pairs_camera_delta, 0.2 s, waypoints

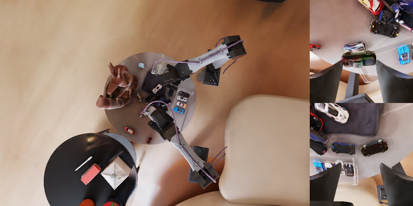R 114 -128 1206, -24 4 97, 32 -94 12, 77. L 43 118 1187, -24 -14 96, 65 -76 5, 64. Camera 1290, -1 -4 -100

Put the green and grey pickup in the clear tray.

R: position x=+0 y=+0 z=+0 grip=-1 | L: position x=+21 y=-10 z=-1 rotation rx=+0.3 ry=+1.0 rz=+15.5 grip=-38
